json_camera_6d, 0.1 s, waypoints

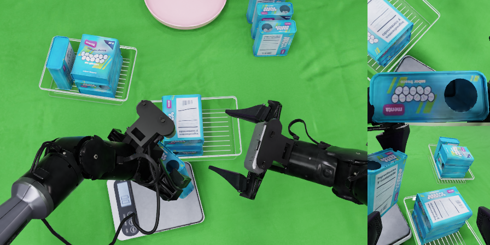R 68 30 791, -82 -20 54, 31 -94 12, 94. L -28 73 810, 51 11 85, 66 58 -48, 81. Camera 948, 0 -39 -92
{"right": {"position": [0.068, 0.030, 0.791], "rotation": [-0.482, -0.266, -0.835, 0.308, -0.943, 0.123], "gripper": 0.094}, "left": {"position": [-0.028, 0.073, 0.810], "rotation": [0.544, -0.810, -0.219, 0.664, 0.575, -0.477], "gripper": 0.081}}

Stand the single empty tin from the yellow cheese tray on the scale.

{"right": {"position": [0.072, 0.020, 0.808], "rotation": [-0.411, -0.146, -0.900, 0.064, -0.989, 0.131], "gripper": 0.100}, "left": {"position": [-0.037, 0.111, 0.858], "rotation": [0.726, -0.629, -0.277, 0.549, 0.773, -0.318], "gripper": 0.075}}
